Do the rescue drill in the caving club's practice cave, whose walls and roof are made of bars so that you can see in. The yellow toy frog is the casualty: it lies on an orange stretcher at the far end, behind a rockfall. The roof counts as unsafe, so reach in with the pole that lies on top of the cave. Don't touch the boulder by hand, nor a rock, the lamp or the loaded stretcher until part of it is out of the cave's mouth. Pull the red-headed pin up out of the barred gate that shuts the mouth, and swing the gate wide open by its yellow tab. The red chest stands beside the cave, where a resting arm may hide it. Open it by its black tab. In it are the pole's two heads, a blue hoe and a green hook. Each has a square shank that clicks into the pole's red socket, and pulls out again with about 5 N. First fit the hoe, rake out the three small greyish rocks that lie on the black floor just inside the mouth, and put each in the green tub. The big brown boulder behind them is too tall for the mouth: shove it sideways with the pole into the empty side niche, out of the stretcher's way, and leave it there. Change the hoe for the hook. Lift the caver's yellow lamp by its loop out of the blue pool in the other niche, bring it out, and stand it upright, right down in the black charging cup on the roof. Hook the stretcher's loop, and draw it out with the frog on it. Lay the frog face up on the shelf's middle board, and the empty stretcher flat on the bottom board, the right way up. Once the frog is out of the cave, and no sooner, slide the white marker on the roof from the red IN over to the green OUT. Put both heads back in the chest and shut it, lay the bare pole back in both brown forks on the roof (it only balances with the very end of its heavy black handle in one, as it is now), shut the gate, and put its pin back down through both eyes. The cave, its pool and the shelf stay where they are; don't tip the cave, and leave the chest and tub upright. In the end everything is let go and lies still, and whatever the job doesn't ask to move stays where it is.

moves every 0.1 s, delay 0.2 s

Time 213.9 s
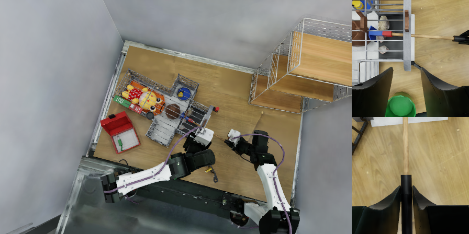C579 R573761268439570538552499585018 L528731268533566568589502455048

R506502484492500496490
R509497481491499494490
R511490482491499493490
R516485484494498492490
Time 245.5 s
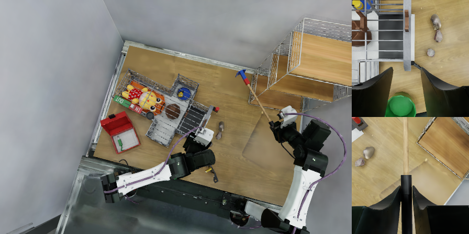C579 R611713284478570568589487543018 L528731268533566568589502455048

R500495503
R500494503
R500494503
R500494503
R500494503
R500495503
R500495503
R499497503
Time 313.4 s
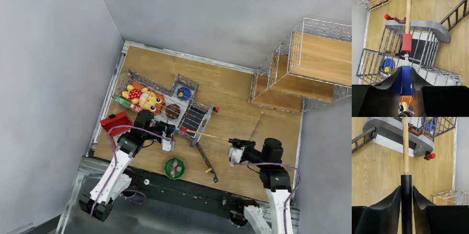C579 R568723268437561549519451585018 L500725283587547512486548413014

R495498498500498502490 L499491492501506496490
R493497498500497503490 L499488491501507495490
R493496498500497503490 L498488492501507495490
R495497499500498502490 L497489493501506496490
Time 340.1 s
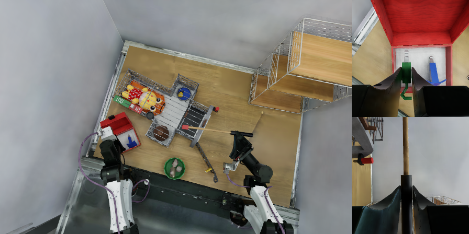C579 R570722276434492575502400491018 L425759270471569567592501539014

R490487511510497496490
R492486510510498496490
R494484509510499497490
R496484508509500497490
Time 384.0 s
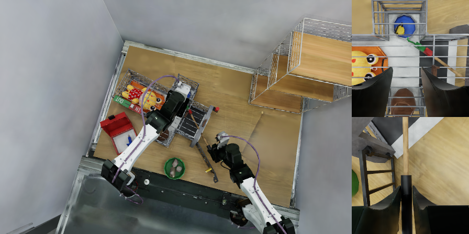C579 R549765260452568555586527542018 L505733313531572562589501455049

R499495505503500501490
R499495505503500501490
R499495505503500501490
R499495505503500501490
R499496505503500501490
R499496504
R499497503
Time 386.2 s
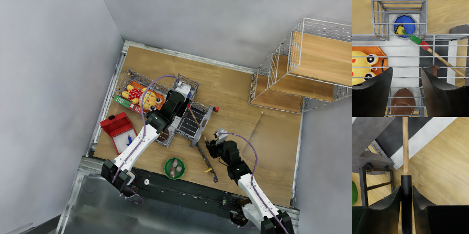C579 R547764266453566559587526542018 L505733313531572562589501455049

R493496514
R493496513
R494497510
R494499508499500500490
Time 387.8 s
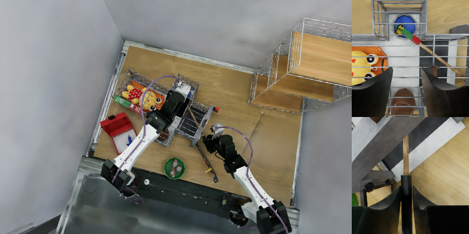C579 R543765273452566558587526542018 L505733313531572562589501455049

hold
hold
hold
hold
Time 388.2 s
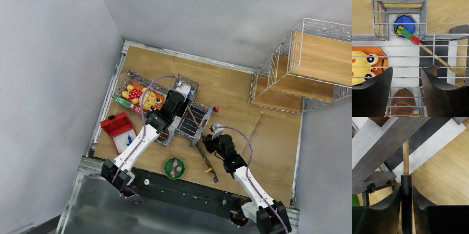C579 R543765273452566559587526542018 L505733313531572562589501455049

R500498500
R500496499
R500493499
R500491497
R501490494500500500490
R502490492
R503489489500500501490
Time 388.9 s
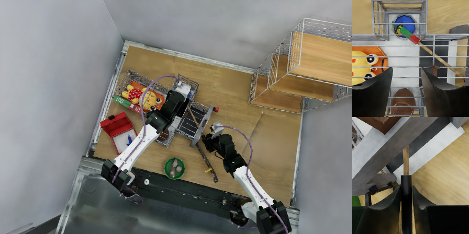C579 R542763274452565559587526542018 L505733313531572562589501455049

R504488487
R504490488
R505493488501500501490
R505496487
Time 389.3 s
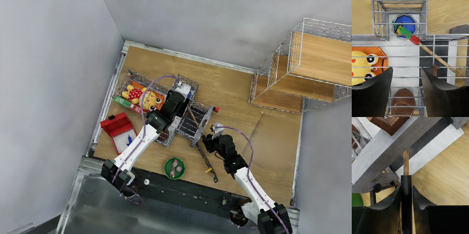C579 R542761273452564560587526542018 L505733313531572562589501455049

R503496487502499501490
R502494488503499501490
R501496489
R501497492
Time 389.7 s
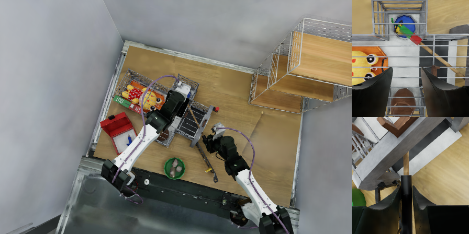C579 R542758272451562561587526542018 L505733313531572562589501455049

R502498493
R503499494
R503499494
R503499494
R503499494
R503499494
R503499495
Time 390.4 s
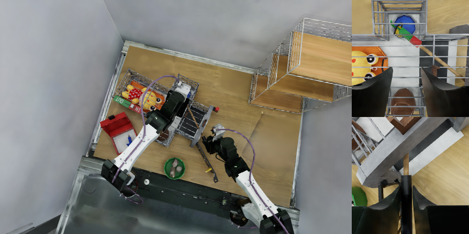C579 R542758271451562561586526543018 L505733313531572562589501455049

R502498497
hold
hold
hold
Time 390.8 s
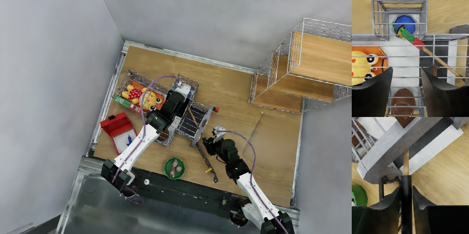C579 R542757270450561562586526543018 L505733313531572562589501455049

hold
hold
hold
hold
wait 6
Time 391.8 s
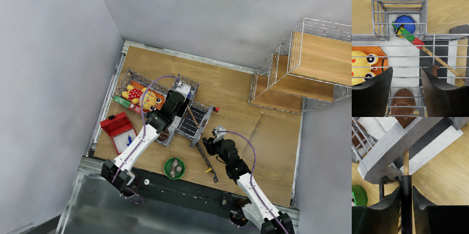C579 R542757270450561562586526543018 L505733313531572562589501455049

R504505494499498499490
R507509488498496498490
R511509483498495498490
R513508480498494498490
R515505479498493498490
R515506477498493497490
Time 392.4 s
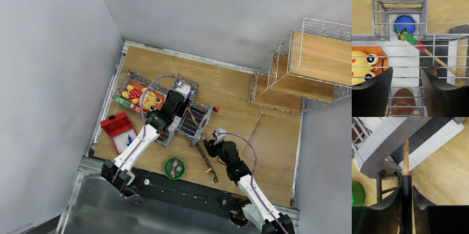C579 R544759267450562561586525545018 L505733313531572562589501455049

R514507475497492496490
R514510473497491496490
R516512472497490496490
R518513471497490495490
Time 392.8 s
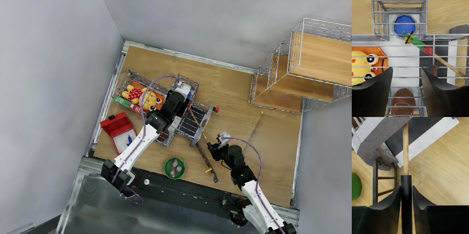C579 R548758264449561561585523547018 L505733313531572562589501455049

R519515469497489495490
R519515468497489495490
R519516467497488495490
R519517466497488495490
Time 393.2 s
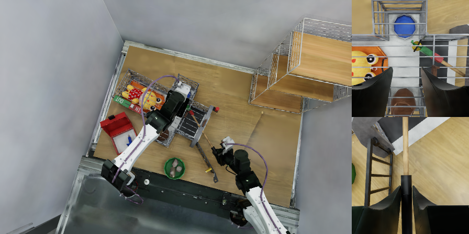C579 R555759257449561560583518553018 L505733313531572562589501455049

R518516465496487495490
R517516464496487496490
R517515464495487496490 L502490506506503495500
R516515463495487497490 L504481511512507491500
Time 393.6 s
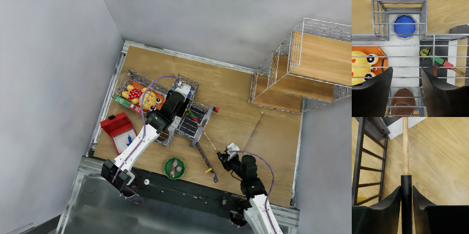C579 R562761251449562559581512558018 L505733313531572562589501455049

R515513462494487498490 L499472512519510487500
R514512462494487500490 L494461512524512484500
R512509462494487501490 L489451511527512482500
R510507463495487502490 L490447511528513481500
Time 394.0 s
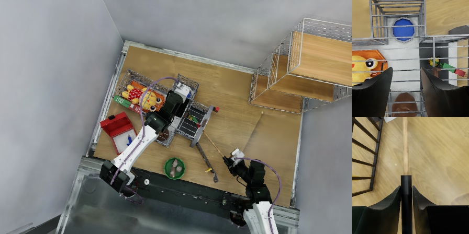C579 R570762245449563559578506562018 L505734314536568564587500451049

R508504464495487503490 L492450509528514482505
R507500466496487504490 L492455507527515483505
R505497469495489506490 L492460506526514485505
R504492472496489507490 L490461506526513485500
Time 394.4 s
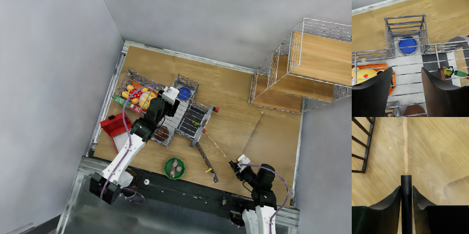C579 R578763239450565558577501564018 L499725317550546573583498444051

R502488475496490509490 L496476508520510488500
R501488476495491510490 L500491510515508492500
R500488475494493512490 L507504508508506496500
R499487476494494513490 L509516507503504498500
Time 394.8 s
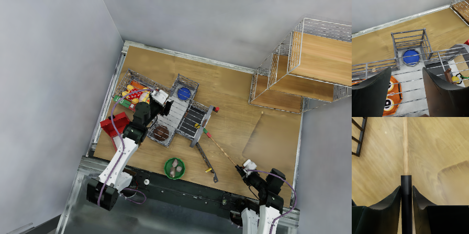C579 R585762235451566558575498566018 L494722319559529576579499439054

R499485476494495513490 L506515505
R499483477495495514490 L504508502
R500478479495497514490 L502498501
R501475480495500515490 L502494501503502499500
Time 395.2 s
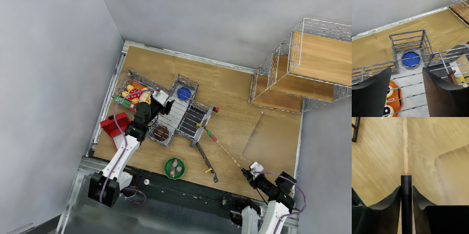C579 R593761230451568554575501566018 L496727321561525575577499437054

R495464487499503512490 L501495500502502499500
R490455493502505509490 L502496500
R483449499504504506490 L501496500
R480446502506505505490 L502496500
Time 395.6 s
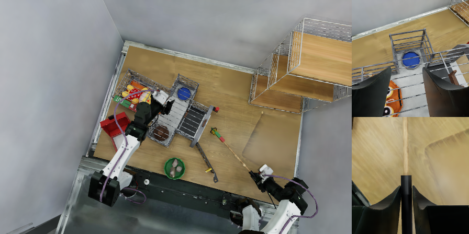C579 R601756228454569557577499563018 L496727321562525575577499437054

R479448503505505506490 L501496500
R479451504505505507490 L502496500
R483453507505506505490 L502496500
R488453510505506502490 L502496500
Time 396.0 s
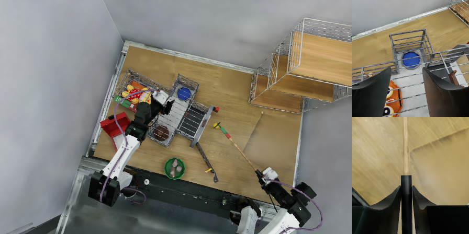C579 R603741230466568565579482559018 L496727321562525575577499437054

R489467507502505504490 L502496500
R491470512501504504490 L502496500
R491473516499504504490 L502496500
R486472525497500504490 L502496500
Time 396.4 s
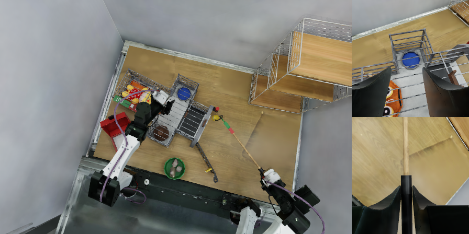C579 R602728233473564572579471555018 L496727321562525575577499436054

R484471531496499504490 L501497501
R483477536493498505490 L500498501
R482483538491498505490
R487489529492500505490
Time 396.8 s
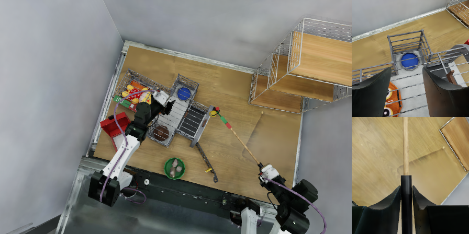C579 R597718240472563573575468557018 L497726321563524574576499435054

R485490529493499504490
R482490529493499504490
R483489525494498503490
R477491530494496504490
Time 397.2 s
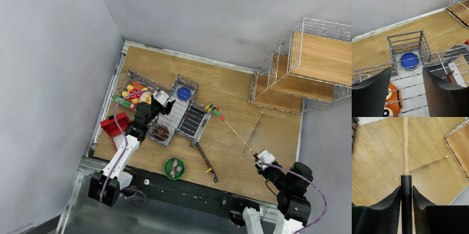C579 R592716250468567567573474562018 L497726321564524573576499435054

R477495530494497504490
R481496524494498504490
R476497526495497504490
R475498527494498504490
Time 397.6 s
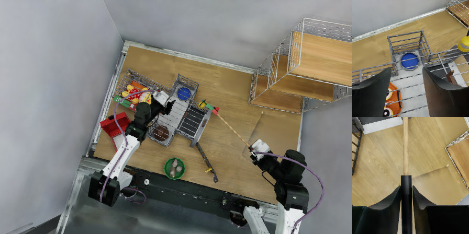C579 R585713259463569562570477567018 L497726321564523573576499435054

R470499531494497504490
R465500535494496505490
R477502525495498504490
R479501522495499503490
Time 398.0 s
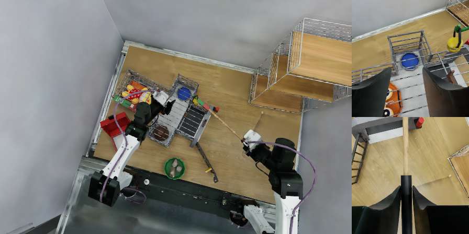C579 R578713267459570558568481571018 L497726321563523574576499435054

R480500519495499503490
R481498517496498503490
R480502516495498503490
R483504512495499503490
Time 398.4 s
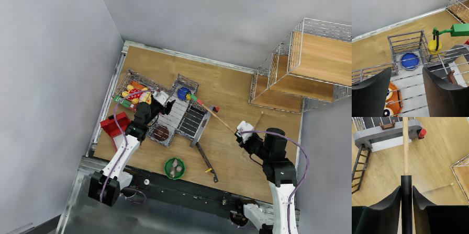C579 R572713273456571556566484573018 L497726321563524574576499435054

R483502511495499502490
R486501509496500502490
R488501508497500502490
R489501506497500502490
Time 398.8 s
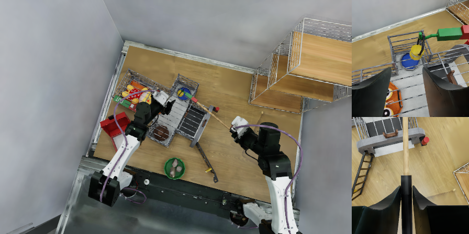C579 R567714277454571553565486574018 L497726321563524574576499435054

R488501506497499502490
R487501507497499502490
R487501508497499502490
R489501507497500502490
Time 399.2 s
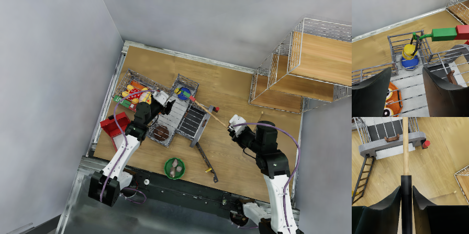C579 R565714278454571553565487574018 L497726321563524574576499435054

R491501506497500502490
R494501505
R495501504
R496501504
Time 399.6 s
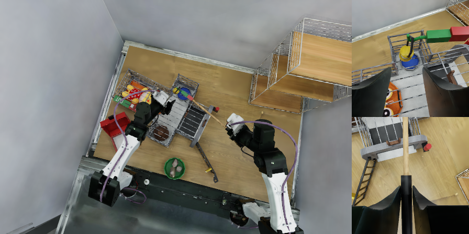C579 R563714279453571553566488575018 L497726321563524574576499435054

R496501504
R496501504
R495501504
R496501504
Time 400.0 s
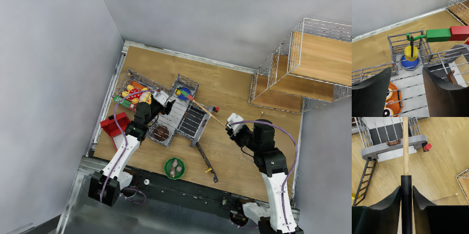C579 R563714279453571553566488574018 L497726321563524574576499435054

R496501504
R496501504
R496501504
R496501504
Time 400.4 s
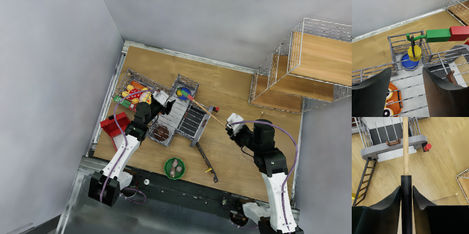C579 R563714279453571553566488574018 L497726321563523574576499435054

R496502502
R497503499
R497502496
R497501495
